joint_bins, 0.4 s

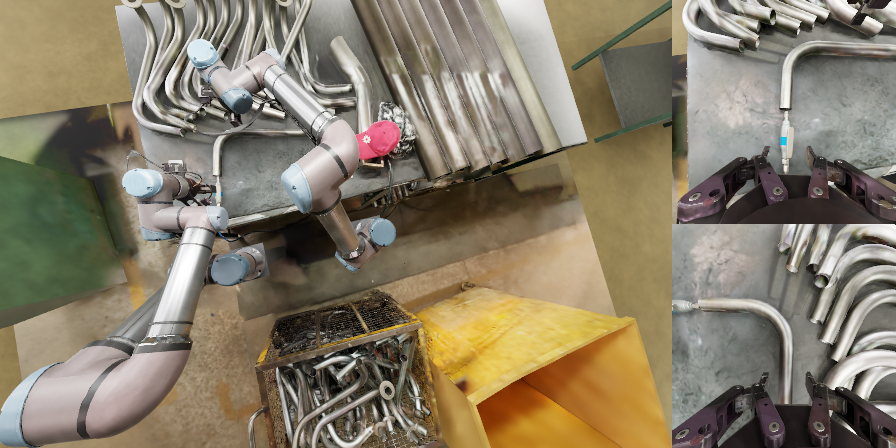R joints 117 -49 62 -104 -90 129, 620 162 126, 0 0 -100, 98 -19 0, 59. L joints 78 -115 141 -127 -90 179, 339 365 132, 17 -4 -98, -18 -98 1, 60. Camera 37 -23 992, 5 -12 -99, -24 -97 11

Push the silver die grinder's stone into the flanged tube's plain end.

128 128 128 128 128 128 173 128 128 128 127 128 128 173
